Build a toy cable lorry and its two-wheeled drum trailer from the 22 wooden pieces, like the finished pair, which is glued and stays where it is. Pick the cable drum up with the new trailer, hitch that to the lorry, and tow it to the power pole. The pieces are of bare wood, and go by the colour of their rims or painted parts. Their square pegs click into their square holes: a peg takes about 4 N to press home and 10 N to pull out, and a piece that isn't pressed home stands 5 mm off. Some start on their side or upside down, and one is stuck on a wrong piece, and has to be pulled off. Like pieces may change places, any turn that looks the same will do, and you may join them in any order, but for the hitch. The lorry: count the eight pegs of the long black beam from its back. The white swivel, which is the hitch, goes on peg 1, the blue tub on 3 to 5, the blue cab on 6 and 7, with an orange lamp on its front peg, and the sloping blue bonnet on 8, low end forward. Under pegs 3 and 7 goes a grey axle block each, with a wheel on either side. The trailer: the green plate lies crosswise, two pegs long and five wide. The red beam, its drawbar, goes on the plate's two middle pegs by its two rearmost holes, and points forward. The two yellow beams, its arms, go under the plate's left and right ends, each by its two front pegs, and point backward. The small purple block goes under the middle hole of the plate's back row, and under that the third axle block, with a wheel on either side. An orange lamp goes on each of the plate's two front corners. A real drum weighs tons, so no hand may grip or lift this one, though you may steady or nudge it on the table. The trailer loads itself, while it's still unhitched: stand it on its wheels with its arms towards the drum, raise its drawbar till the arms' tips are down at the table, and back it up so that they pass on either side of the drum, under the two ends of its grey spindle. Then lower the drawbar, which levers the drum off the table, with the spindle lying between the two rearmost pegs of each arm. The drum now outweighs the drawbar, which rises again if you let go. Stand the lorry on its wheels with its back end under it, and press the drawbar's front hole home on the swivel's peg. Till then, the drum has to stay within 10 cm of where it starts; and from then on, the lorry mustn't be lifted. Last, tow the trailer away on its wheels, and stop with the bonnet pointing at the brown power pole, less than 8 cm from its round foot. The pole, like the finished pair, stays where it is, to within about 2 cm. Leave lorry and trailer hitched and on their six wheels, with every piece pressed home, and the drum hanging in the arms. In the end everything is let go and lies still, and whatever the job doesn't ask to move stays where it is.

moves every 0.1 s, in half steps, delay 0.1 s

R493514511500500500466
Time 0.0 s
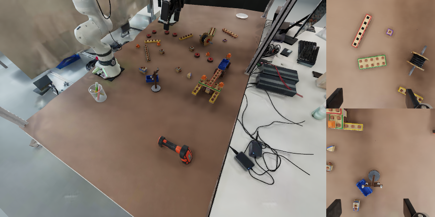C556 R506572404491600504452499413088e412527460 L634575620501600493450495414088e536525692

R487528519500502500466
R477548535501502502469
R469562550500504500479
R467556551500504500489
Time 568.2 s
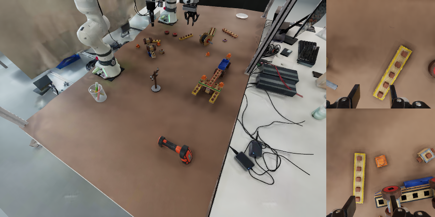C556 R472645578502600498514498401053e413527488 L561656599501600500413500549046e520523690

R484584555505510503500
R484570547505508503500
R486576543504506502500
R491574539504506499500
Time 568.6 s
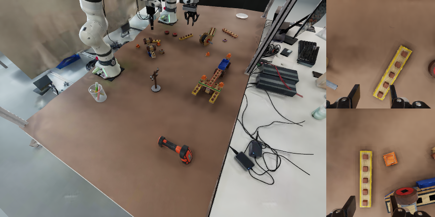C556 R470656583500600498511499401053e425533488 L561656599501600500413500549046e520523690

R495574535504506499500
R493558529504506499500
R493550526504504499500
R496540527504504499500
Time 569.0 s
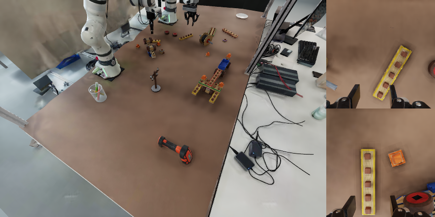C556 R469667586499600498509499400053e433538492 L561657599500600500413500549046e520523690

R498536525505504496500
R496530524505504496500
R497526521
R497516518
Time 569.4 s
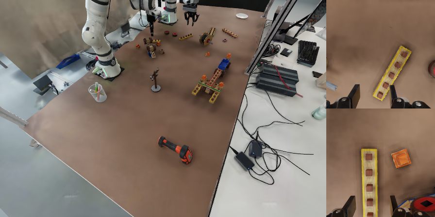C556 R469672587499600499508499400053e436541493 L561657599500600500413500549046e520523689

R498514517
R500514516
R500516516
R497518515
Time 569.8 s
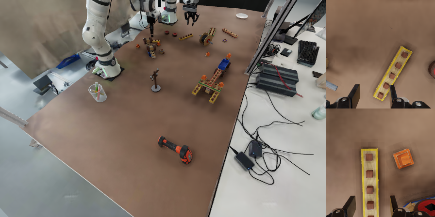C556 R469675588499600499507499400053e438542494 L561656599500600500413500549046e520523689

R497512515
R497506515
R497500515
R500498516
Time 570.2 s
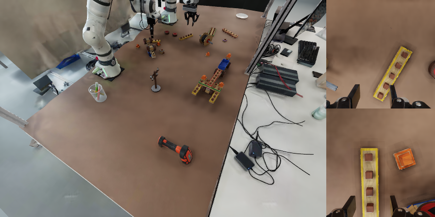C556 R469677588499600499507499400053e439543495 L561657599500600500413500549046e520523689

R499498514
R499498511
R498498507
hold
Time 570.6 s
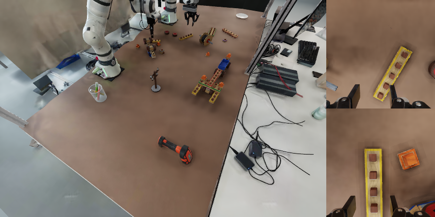C556 R468677590500600500507500400053e439543496 L561657599500600500413500549046e520523689

hold
hold
R502500496
hold
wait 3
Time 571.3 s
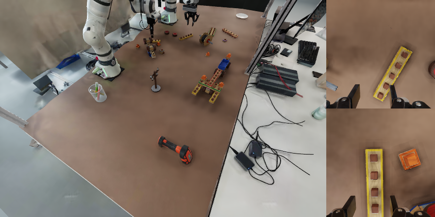C556 R469677590500600501507501400053e439543496 L561657599500600500413500549046e520523689

R499512498
R499526498
R497538500498502501500
R493548501
R491550502
R492546506
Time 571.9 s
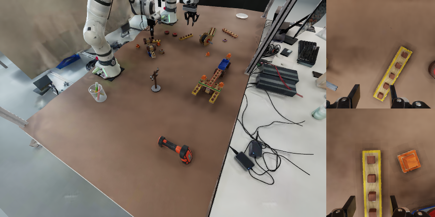C556 R469681589501600500506499400053e440545497 L561657599500600500413500549046e520523689

R495534507
R496530508
R499526508
R501522510
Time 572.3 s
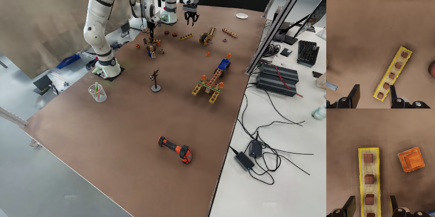C556 R468685589501600499506499400053e441547499 L561657599500600500413500549046e520523689

R501524510
R501524510
R501524510
R499524508
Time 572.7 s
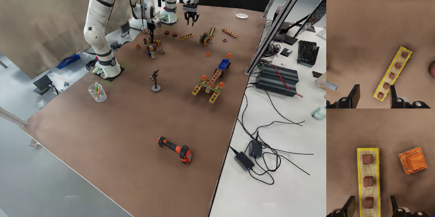C556 R468688589501600499506499400053e442548499 L561657599500600500413500549046e520523689

R499518508
R499514508
R501510510
R501508510
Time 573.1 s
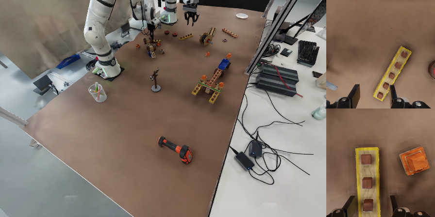C556 R468689588501600499506499400053e443549500 L561657599500600500413500549046e520523689

R501508510
R499508508
R499508506
R500504503
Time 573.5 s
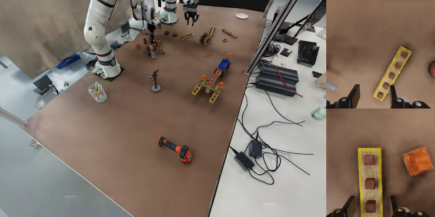C556 R468690590500600500506500400053e444550500 L561656599500600500413500549046e520523689

hold
hold
hold
R500498497
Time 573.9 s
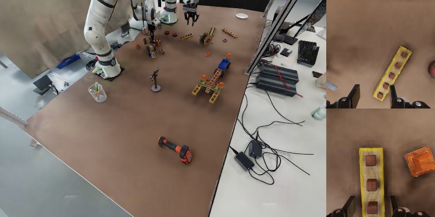C556 R468691590500600500506500400053e444551501 L561656599500600500413500549046e520523689

R499498496
R499498496
R499498496
R499498496
R499498496
R499498496
R499498496
R499498496
R499498496
R499498496
R499498496
R499498496
R499498496
R499498496500500500460
R499498496500500500460
R500498497500500500460
R500498497500500500460
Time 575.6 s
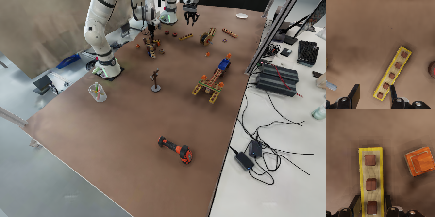C556 R468690590500600500506500400032e444550501 L561656599500600500413500549046e520523689

R500498500500500500469
R500500500500500500469
R500500500500500500469
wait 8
R500482500 L512490508500496500500
R500464500 L526480515500492500500
R504430499500498500490 L550462529500484500500
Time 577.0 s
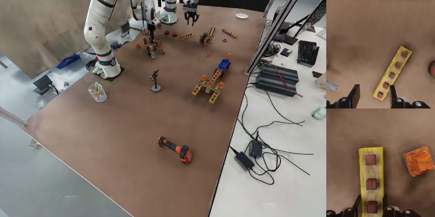C556 R468690590500600500506500400032e444549500 L561656599500600501413500548046e520523690

R505400496500494503490 L572446539498478501500
R509386489500488503490 L574440542498478501500
R513384484500482503490 L569440539497478503500
R513390481500480503490 L558446535495482504500
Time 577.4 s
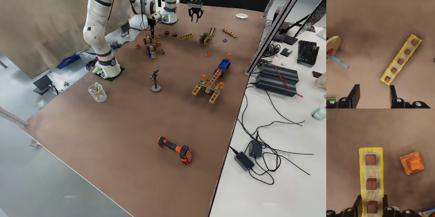C556 R470677590501600500507500400032e439544497 L572650605502600502408501539046e518523693

R507422484500484503490 L534462521495488504500
R520434481501480504490 L527468517497490505500
R532438476501476504490 L523472515495492507500
R547434472502472506490 L528470515495490507500
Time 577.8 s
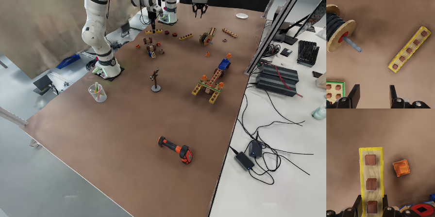C556 R474665588502600499515499401032e434538492 L579644609503600502405502532046e516523695

R539448481502480506490 L520478512495492507500
R551462480502478506490 L515482508495494507500
R561476480502476506490 L508486504495496507500
R574484477504472507490 L507486502494496505500
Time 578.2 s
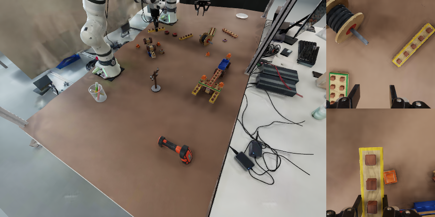C556 R481659582503600498524497403032e432536489 L584641612502600503404501527046e515523696

R564488486505476506490 L506488501494498505500
R571494485506476508490 L502492499494500505500
R575498484506474508490 L496494498495500507500
R586500481505470509490 L493496495495502507500
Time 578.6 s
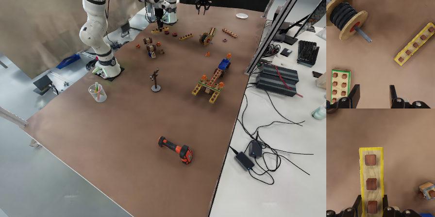C556 R490657577503600498534497406032e433537486 L585639613502600502403502526046e515523696

R573502488505476506490 L493496495495502507500
R579502489505476506490 L493498495494502505500
R582504486505474506490 L495498497494502505500
R591502481505470506490 L496498498
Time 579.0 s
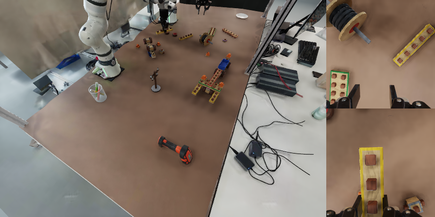C556 R500657572502600498543497410032e437539484 L585639613501600501403500525046e515523697

R578504487505476506490
R582510486505476506490
R585516484505472506490 L497502500
R594520481504470505490 L496504501
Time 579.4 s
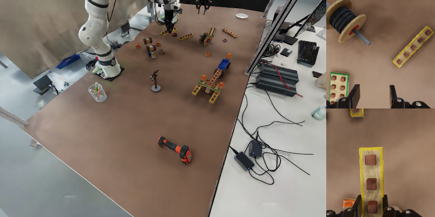C556 R511657567502600498552497415032e441542482 L585638612499600500403500526046e515523697

R576518488505476506490 L497504500
R566542492505476506490 L498504501
R557564497505476506490
R556584495504474505490
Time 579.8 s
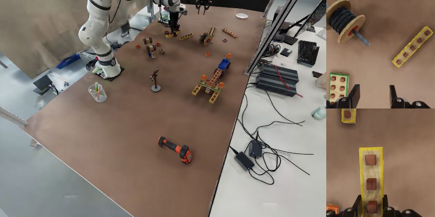C556 R520659563502600498561497421032e446546481 L585639612499600500404499526046e515523697

R545572504507478505490
R541580512508480504490
R537582519507482502490
R535584520508482501490
